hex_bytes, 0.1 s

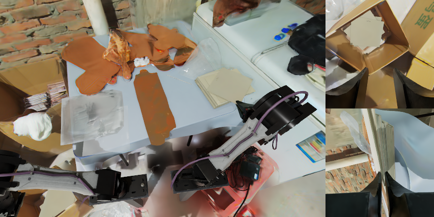R 355 683 463, -13 25 96, 1 97 -25, 6. L -623 834 53, -21 89 -40, -95 -29 -14, 41. Camera 717, 0 84 54, 100 0 0

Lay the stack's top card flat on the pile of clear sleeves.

8027A47EC86A7FC7F9FFF80080080080080080083A
